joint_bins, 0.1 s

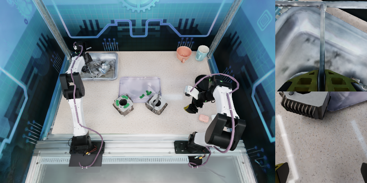R joints -18 77 58 -70 -35 -88, 234 -283 145, 18 55 -82, 94 -33 -1, 92. L joints 6 142 123 -32 -11 -18, 621 405 80, 59 26 -76, 45 -89 5, 7. Camera -169 2 960, 50 1 -86, 0 -100 -1

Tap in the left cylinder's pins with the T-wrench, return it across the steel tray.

128 128 128 128 127 128 255 128 128 127 129 128 128 0
